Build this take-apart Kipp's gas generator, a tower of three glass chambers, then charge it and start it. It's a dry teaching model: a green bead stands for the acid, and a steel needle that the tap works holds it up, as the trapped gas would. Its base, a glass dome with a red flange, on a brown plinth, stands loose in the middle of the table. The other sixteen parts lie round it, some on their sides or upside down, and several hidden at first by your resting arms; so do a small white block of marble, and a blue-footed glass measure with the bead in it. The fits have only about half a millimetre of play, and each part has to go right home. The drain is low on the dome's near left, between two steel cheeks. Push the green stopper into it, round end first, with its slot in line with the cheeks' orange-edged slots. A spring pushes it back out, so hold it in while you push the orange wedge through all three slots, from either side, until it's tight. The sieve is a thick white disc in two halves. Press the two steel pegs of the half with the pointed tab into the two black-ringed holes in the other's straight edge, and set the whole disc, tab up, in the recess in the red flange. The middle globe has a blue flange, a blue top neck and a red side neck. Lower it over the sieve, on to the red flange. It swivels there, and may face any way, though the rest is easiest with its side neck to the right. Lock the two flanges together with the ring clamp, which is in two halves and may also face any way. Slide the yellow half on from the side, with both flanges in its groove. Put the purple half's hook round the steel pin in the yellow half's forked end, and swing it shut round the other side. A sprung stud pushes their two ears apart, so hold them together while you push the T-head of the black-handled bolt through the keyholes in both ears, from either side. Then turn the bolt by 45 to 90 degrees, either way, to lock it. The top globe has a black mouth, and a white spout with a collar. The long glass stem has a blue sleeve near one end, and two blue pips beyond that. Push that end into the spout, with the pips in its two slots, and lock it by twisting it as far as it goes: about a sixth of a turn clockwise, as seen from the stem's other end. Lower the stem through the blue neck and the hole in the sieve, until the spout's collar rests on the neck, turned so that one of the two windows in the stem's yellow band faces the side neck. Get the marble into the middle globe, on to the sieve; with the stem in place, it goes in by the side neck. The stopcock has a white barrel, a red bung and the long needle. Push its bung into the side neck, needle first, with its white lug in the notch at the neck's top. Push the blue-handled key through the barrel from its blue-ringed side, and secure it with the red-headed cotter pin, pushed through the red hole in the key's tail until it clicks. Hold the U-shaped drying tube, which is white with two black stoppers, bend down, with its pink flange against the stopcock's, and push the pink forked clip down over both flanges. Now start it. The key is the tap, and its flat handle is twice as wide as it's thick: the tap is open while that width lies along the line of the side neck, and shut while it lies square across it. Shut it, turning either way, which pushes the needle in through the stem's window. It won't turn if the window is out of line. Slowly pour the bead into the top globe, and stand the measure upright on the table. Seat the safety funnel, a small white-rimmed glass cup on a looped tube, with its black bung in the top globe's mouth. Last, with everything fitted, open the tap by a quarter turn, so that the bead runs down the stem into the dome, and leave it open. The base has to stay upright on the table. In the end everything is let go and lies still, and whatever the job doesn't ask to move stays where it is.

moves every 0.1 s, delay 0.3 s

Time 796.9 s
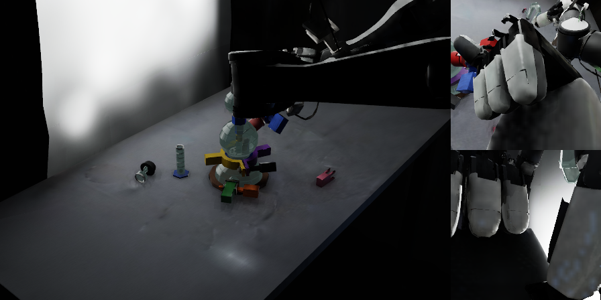C530 R521672617415551511488502401028 L525619529419558494521540589030

R490502500
R491502499
R494501498500500501470
R496500498500500501470
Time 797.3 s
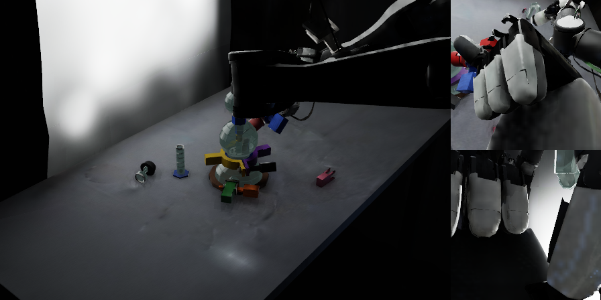C530 R519672618414550511488502401028 L525619529419558494521540589030

R498499499500500500483
R498499500500500500489
R498499500500499500489
R499499500500499500489
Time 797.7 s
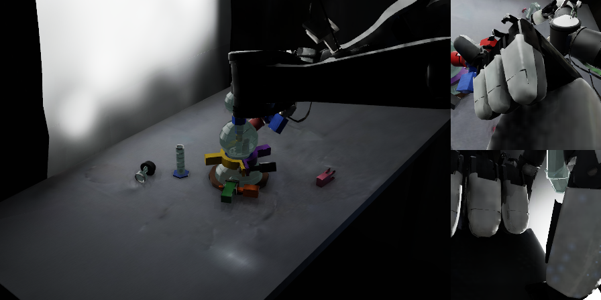C530 R517673618414550511488502401015 L525619529419558494521540589030

hold
hold
hold
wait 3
R502490495498500498490 L501501498500502503500
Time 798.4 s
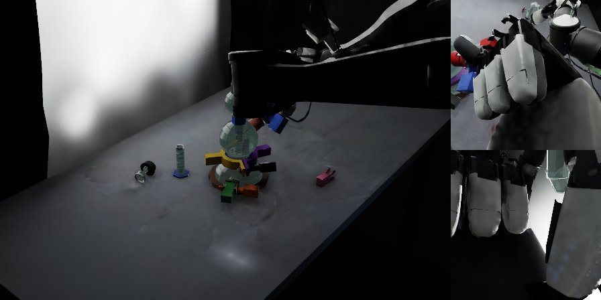C530 R517673617414550511489502401015 L525619529419558494521540589030

R504480491496499496490 L502501497500504506500
R506476483493497495490 L504503494499506510500
R510475480491497493490 L505504492498508513500
R514479476489497492490 L505505491497509514500
R514482472488496492490 L504505490497508513500
R509488481492498496490 L502505492498505508500
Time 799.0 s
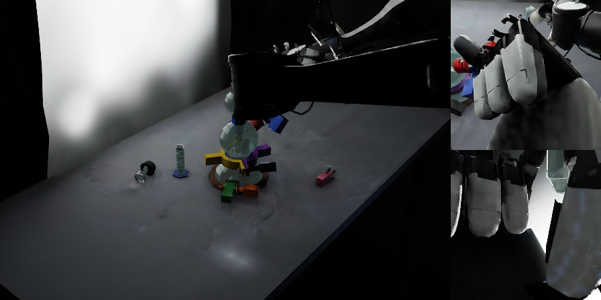C530 R519667610420560501494494400015 L525618528411545502522541588030

R509490480492498496490 L502505493498505508500
R514491473490496493490 L502502494498507512500
R511492478491497495490 L502503494497505508500
R510492478491497496490 L501505493497504508500
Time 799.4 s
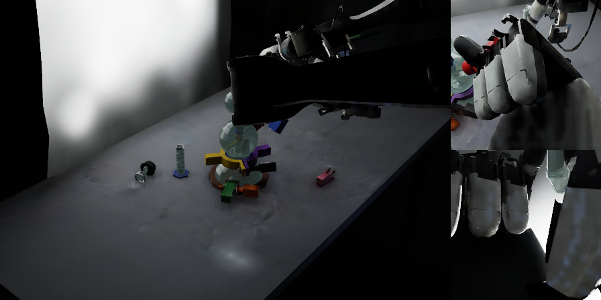C530 R523663600426567489498482402015 L527618526405530510523546586030

R513492473490495494490 L502501494499506512500
R511493478492497495490 L502503494498505509500
R510492476491496495490 L500506493497504508496
R514492472490495494490 L501501494498506511500
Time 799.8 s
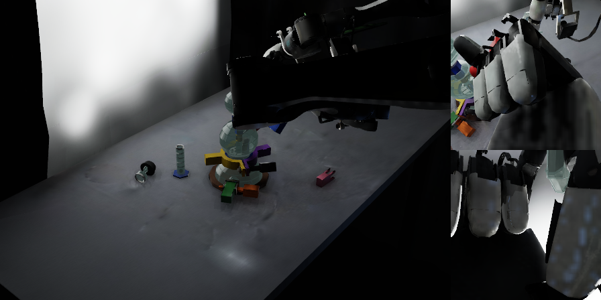C530 R528660590434571475502469405015 L528617525403515518523550583030

R511493476491497496490 L500503494498505509500
R511492475491496496490 L499504493497504510500
R514491472490494494490 L501502493498506512500
R511492476491495495490 L501503494498505509500
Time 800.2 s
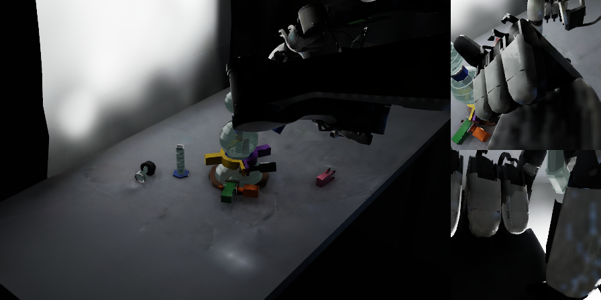C530 R533658580441572462505457410015 L529618523403503525522555580030

R511491476491495496490 L499504493497504510500
R514490472490494495490 L500501494498505512500
R512492476491495496490 L500502494499504510500
R512491476491495496490 L500503493499504510500
